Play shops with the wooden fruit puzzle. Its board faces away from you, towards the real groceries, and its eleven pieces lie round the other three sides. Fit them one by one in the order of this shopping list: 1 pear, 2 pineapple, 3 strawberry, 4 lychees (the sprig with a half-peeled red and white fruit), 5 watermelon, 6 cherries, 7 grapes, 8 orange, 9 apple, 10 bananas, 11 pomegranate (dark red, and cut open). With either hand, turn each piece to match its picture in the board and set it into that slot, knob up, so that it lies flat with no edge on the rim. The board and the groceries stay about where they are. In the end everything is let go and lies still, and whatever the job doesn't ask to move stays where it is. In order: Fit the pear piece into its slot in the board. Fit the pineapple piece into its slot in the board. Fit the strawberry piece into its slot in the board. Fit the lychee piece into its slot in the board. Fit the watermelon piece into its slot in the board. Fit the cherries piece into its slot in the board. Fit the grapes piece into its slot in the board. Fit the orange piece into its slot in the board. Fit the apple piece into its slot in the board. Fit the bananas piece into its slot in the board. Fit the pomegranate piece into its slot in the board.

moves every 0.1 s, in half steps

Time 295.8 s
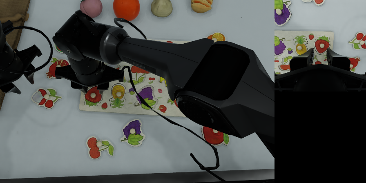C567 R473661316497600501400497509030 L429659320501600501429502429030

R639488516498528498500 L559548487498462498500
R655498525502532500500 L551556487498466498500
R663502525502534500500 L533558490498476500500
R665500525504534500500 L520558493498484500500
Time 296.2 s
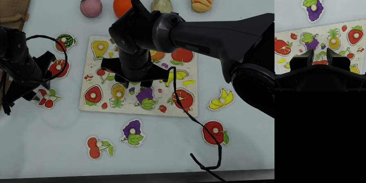C567 R498660318499600500404498527030 L436666319501600502443502418030

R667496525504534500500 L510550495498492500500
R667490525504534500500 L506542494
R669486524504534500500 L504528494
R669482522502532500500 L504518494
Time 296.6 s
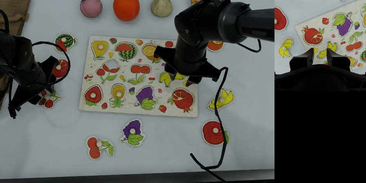C567 R525658321499600502412498547030 L436672319501600502445502417030

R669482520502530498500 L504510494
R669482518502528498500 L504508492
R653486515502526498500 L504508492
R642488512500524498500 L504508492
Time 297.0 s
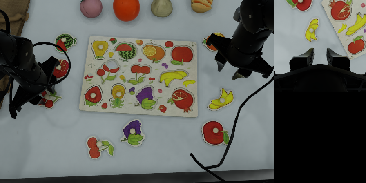C567 R549655324500600503420498561030 L436672319501600502445502417030

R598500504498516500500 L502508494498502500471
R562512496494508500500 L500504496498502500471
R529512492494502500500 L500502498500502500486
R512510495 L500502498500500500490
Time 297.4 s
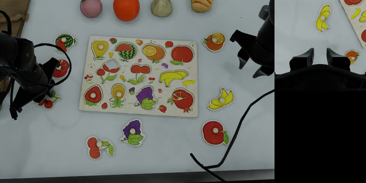C567 R562655325500600503425498566030 L437673318501600501445502417011

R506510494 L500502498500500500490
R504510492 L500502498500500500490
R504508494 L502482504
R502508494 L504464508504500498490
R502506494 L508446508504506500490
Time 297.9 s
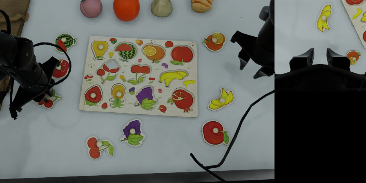C567 R562656325501600502425499566030 L437671319501600502445503417011

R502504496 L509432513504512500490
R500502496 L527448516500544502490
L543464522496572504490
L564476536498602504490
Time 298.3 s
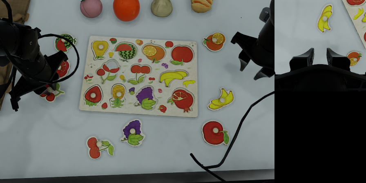C567 R562656325500600501425499566030 L443664321501600501425502434011

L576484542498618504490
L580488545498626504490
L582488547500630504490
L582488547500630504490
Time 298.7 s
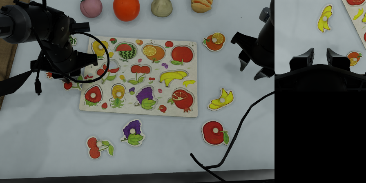C567 R562656325500600501425499566030 L456664328501600499401501488011

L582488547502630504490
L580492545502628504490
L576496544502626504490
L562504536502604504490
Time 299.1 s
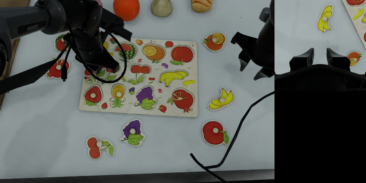C567 R562656325500600501425499566030 L473665335501600499423502563011

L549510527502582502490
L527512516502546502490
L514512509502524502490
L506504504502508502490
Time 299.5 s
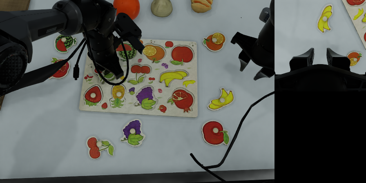C567 R562656325500600501425499566030 L478669335500600497442502582011

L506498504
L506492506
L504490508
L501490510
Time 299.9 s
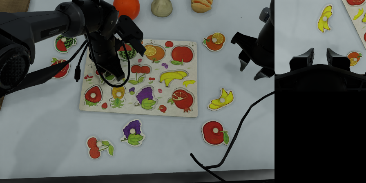C567 R562656325500600501425499566030 L479669334499600497443502582011

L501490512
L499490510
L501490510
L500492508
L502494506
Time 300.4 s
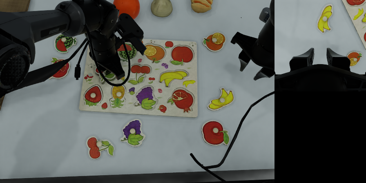C567 R562656325500600501425499566030 L479669336499600498444501583011

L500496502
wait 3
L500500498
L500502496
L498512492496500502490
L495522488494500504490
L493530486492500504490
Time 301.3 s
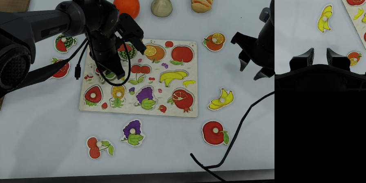C567 R562656325500600501425499566030 L479670335499600498443501582011

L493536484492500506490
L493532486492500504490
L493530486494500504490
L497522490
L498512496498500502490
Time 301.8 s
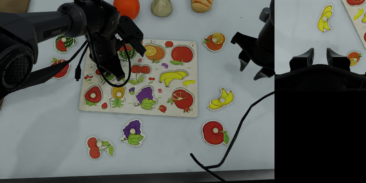C567 R562656325500600501425499566030 L478671335498600497443502582011

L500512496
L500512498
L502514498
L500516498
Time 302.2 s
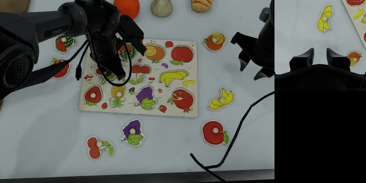C567 R562656325500600501425499566030 L479671336498600497443502582011

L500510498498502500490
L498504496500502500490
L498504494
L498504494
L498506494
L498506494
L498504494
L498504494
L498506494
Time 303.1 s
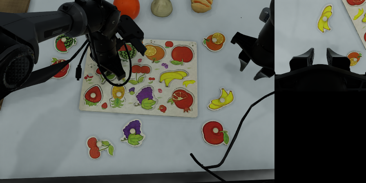C567 R562656325500600501425499566030 L479671335498600497443502582011

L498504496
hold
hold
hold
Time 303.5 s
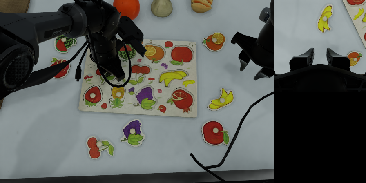C567 R562656325500600501425499566030 L479671335498600497443502582011

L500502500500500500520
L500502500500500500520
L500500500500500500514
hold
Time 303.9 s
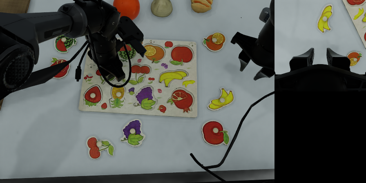C567 R562656325500600501425499566030 L479671335498600497443502582030

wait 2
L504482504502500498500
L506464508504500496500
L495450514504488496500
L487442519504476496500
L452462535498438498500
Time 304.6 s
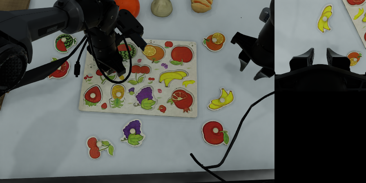C567 R562656325500600501425499566030 L478666337500600499438501579030

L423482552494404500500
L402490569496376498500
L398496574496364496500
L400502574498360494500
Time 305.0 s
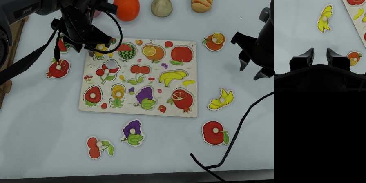C567 R562656325500600501425499566030 L462664349500600499403500526030

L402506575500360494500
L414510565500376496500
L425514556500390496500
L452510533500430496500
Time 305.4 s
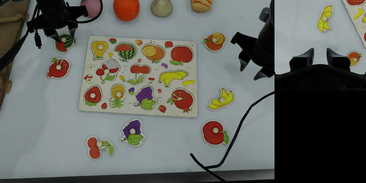C567 R562656325500600501425499566030 L447666360501600501408501461030

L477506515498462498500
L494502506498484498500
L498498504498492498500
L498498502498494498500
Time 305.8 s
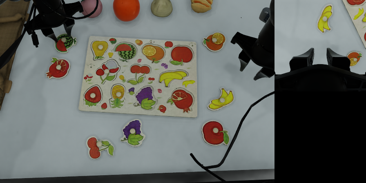C567 R562656325500600501425499566030 L445667361501600502412501452030

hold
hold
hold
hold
